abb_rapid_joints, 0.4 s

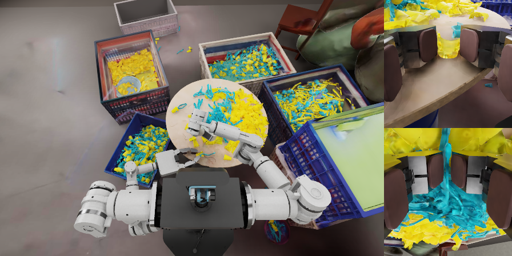R joints 163 -113 18 57 -149 110 -74, 549 -103 47, 43 -30 -85, 65 76 6, 21. L joints -69 -109 87 -114 -64 82 86, 380 -1 19, 32 -93 -16, -95 -32 0, 27. Camera -102 27 1354, 46 1 -89, 0 -100 -1
T_ROB_R: MoveAbsJ [163.3,-113.0,17.9,57.2,-148.6,110.2,-74.2], vmax, fine, tool0;
T_ROB_R: g_MoveTo 21.5;
T_ROB_L: MoveAbsJ [-68.9,-109.0,86.7,-114.2,-63.9,82.5,86.1], vmax, fine, tool0;
T_ROB_L: g_MoveTo 27.3;

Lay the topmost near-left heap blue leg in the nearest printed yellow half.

T_ROB_R: MoveAbsJ [163.3,-112.9,17.8,57.2,-148.6,109.9,-74.2], vmax, fine, tool0;
T_ROB_L: g_MoveTo 26.9;
